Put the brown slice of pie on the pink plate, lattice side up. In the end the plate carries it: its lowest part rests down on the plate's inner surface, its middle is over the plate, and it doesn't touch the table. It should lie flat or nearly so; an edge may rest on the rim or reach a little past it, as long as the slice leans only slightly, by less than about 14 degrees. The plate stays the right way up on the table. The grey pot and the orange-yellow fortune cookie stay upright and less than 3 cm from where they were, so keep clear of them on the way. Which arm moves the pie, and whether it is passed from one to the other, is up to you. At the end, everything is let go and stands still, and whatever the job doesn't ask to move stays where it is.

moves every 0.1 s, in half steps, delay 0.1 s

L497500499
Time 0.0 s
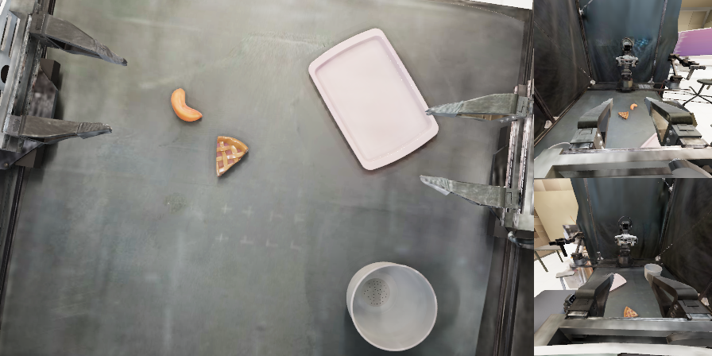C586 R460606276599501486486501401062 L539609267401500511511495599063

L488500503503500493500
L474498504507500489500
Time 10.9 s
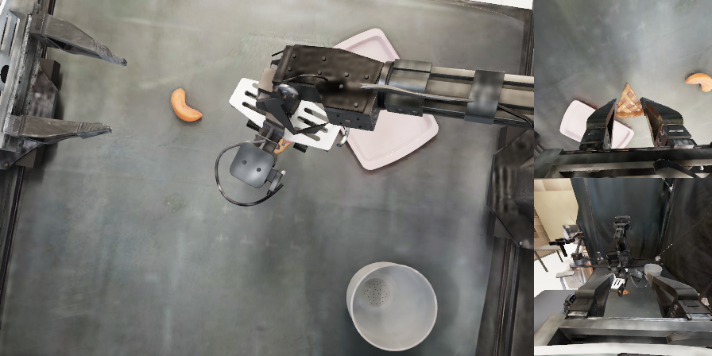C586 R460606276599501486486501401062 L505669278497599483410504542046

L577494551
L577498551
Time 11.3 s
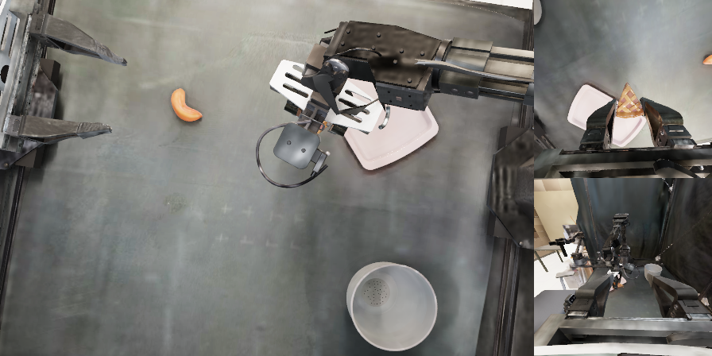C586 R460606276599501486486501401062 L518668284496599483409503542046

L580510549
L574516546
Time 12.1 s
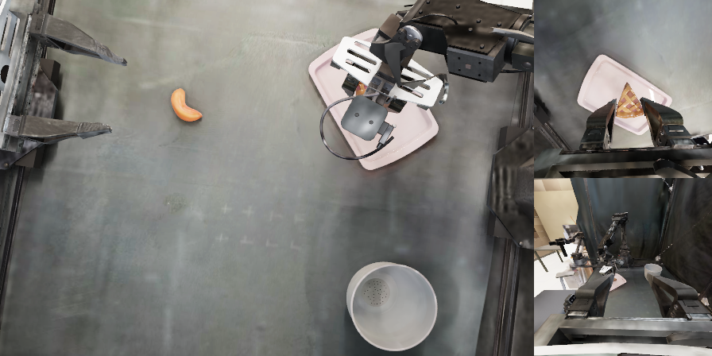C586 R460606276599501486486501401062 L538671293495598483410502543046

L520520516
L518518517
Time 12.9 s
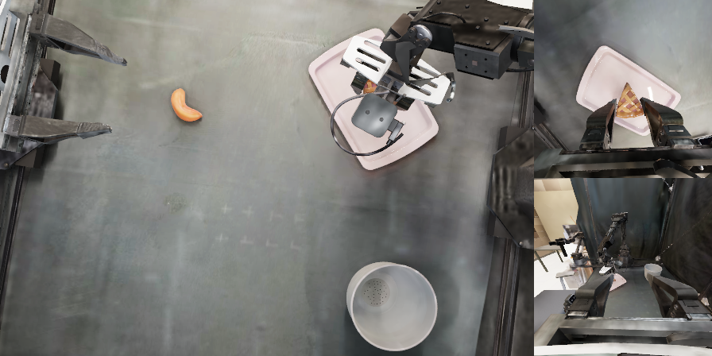C586 R460606276599501486486501401062 L541675295494598484410501543046

L508512509
L508512509
L508510509
L507510507
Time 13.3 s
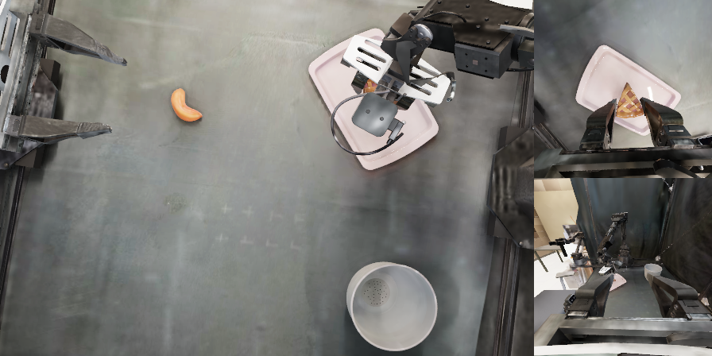C586 R460606276599501486486501401062 L541675295493599484410501543046

L507510503
L504508502
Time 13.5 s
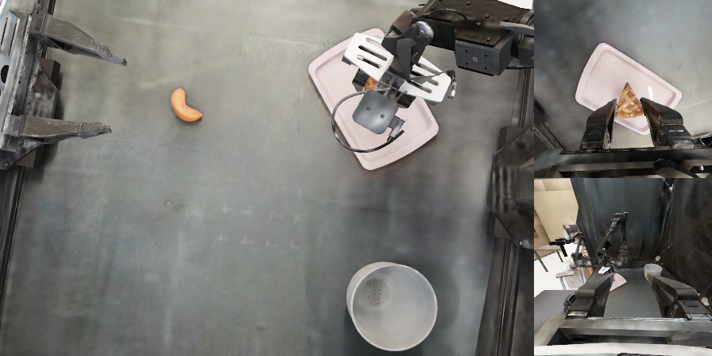C586 R460606276599501486486501401062 L542675296494598484410501544046

L503504501
hold
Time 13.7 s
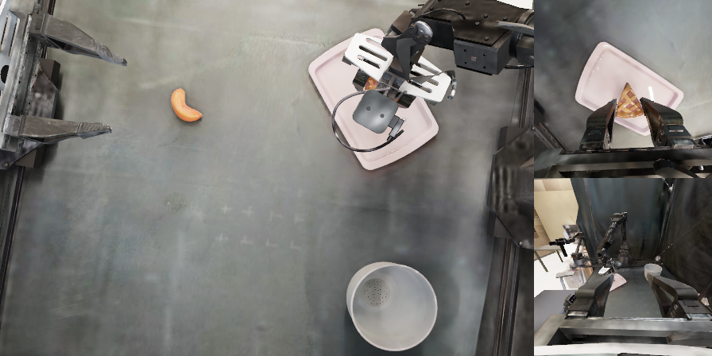C586 R460606276599501486486501401062 L542676296494598484410502544046

hold
hold
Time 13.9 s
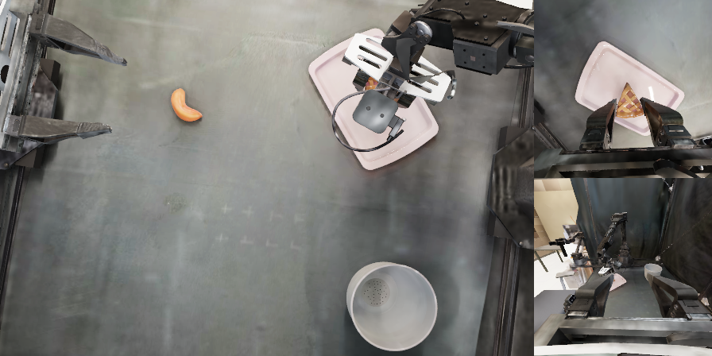C586 R460606276599501486486501401062 L542676296494598483410502544046

L500514500
L500528500
L500530500
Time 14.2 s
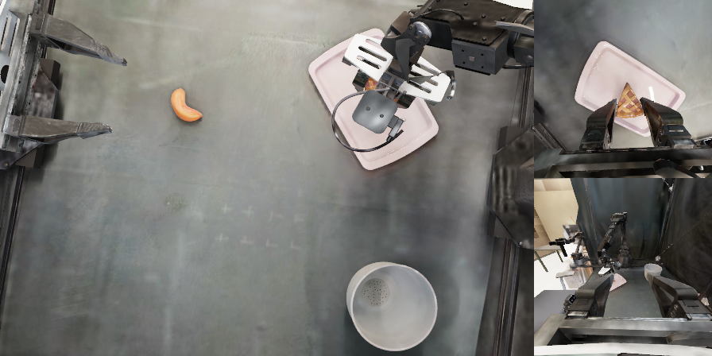C586 R460606276599501486486501401062 L542677296494598483410502544046

L500526500
L499516498
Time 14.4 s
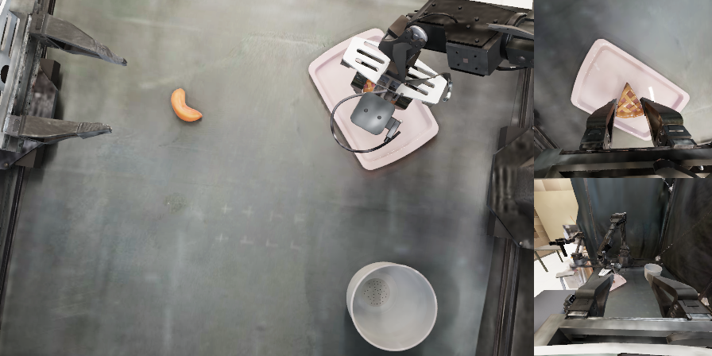C586 R460606276599501486486501401062 L542680296494598483410502544046

L502508499
hold
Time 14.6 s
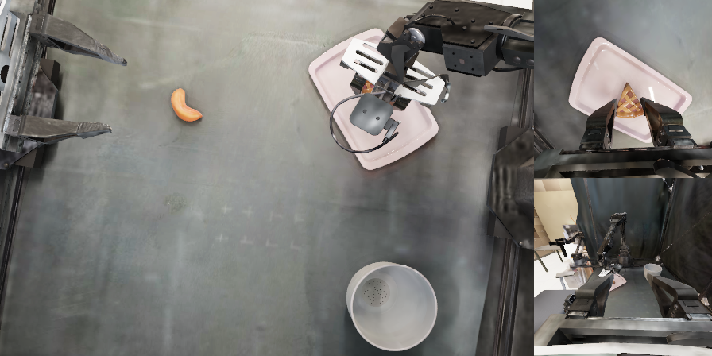C586 R460606276599501486486501401062 L542681296494598483410502544046

hold
L500500500500500500518
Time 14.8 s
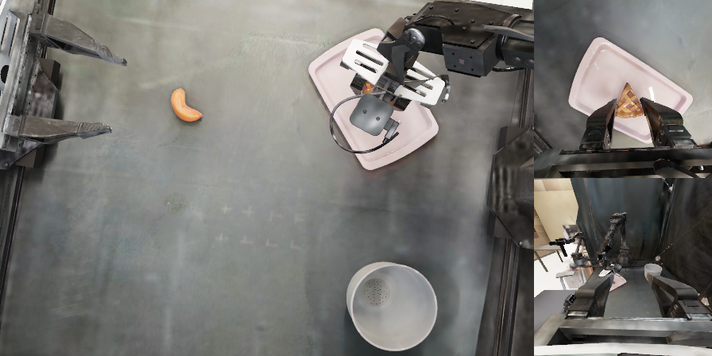C586 R460606276599501486486501401062 L542681296494598483410502544046

L500500500500500500518
L500500500500500500516
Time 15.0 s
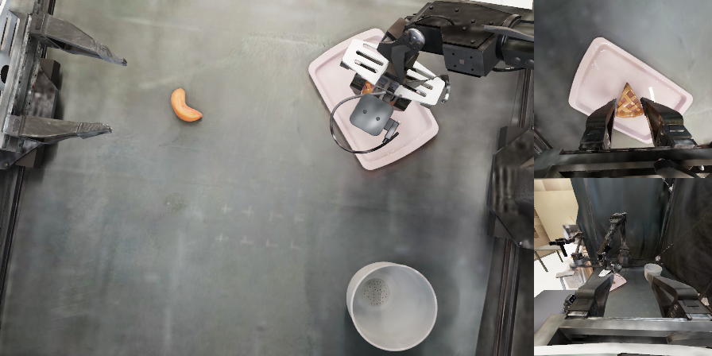C586 R460606276599501486486501401062 L542681296494598483410502544053

hold
hold
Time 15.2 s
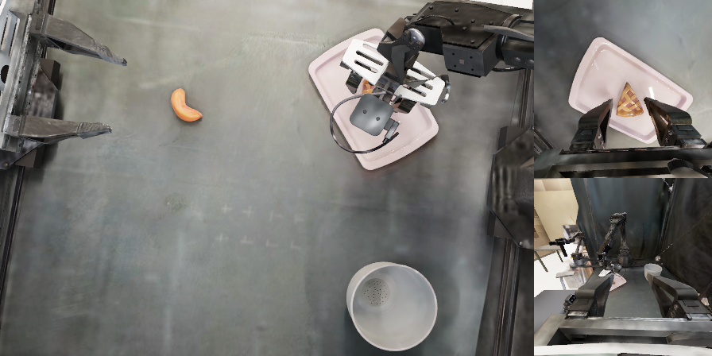C586 R460606276599501486486501401062 L542681296494598483410502544062

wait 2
L499486498
L499472498
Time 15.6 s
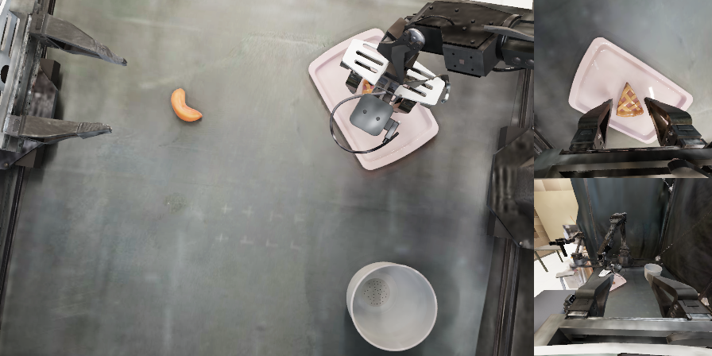C586 R460606276599501486486501401062 L542681296495598483410502544062

L498444501
L493416504
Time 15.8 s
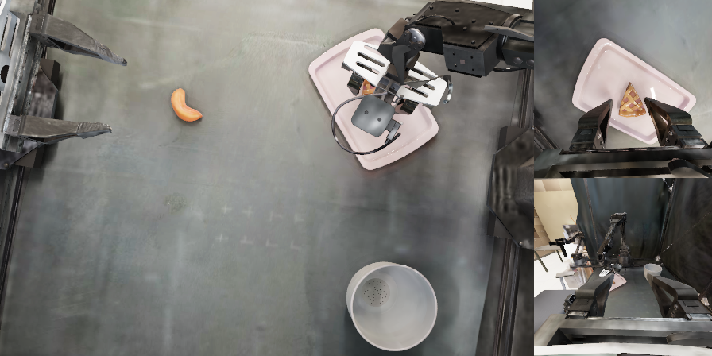C586 R460606276599501486486501401062 L543680295496598482410505543062

L488396507
L488388507503500505500
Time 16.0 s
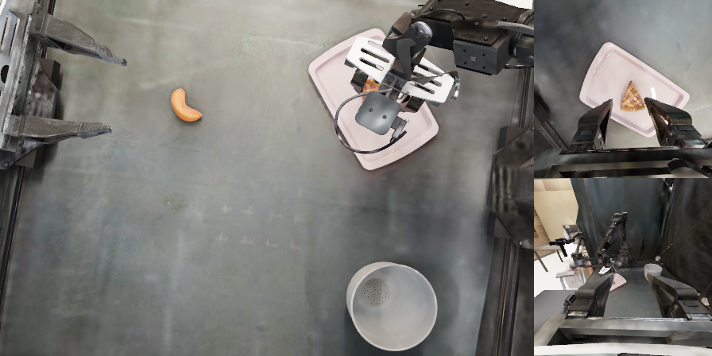C586 R460606276599501486486501401062 L543674295497598481410505543062

L491420508
L491454508
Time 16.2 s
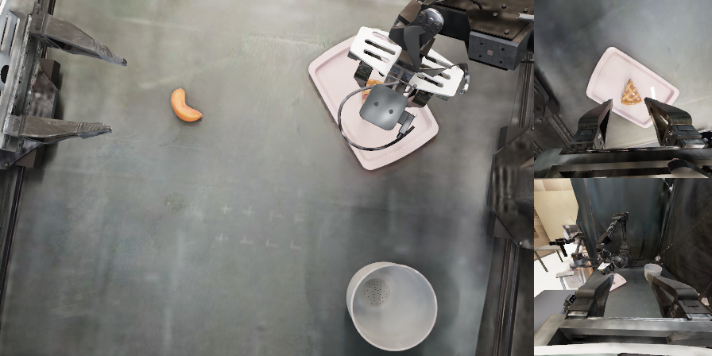C586 R460606276599501486486501401062 L543666295497598481410505542062

L491476508505502504500
L491480508505502504500
